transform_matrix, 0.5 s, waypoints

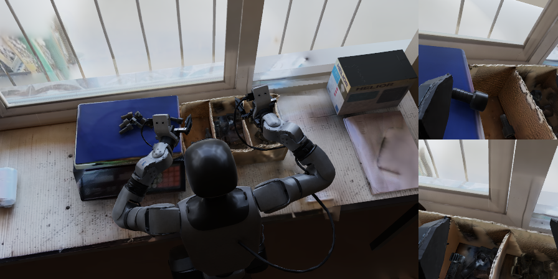R 368 -186 238, 94 15 -31, 15 -99 -2, 80. L 365 46 193, 88 -43 -19, -36 -87 33, 80. Camera -373 104 1319, 49 -11 -86, -21 -98 0
right matrix: 0.311 0.151 0.938 0.368 0.027 -0.988 0.151 -0.186 0.950 -0.022 -0.311 0.238; gripper: 0.080
left matrix: 0.305 -0.359 0.882 0.365 0.224 -0.873 -0.433 0.046 0.926 0.330 -0.186 0.193; gripper: 0.080

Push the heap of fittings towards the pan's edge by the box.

right matrix: 0.310 0.150 0.939 0.368 0.026 -0.988 0.150 -0.186 0.950 -0.022 -0.310 0.237
left matrix: 0.312 -0.326 0.893 0.402 0.251 -0.878 -0.408 0.201 0.916 0.352 -0.192 0.192
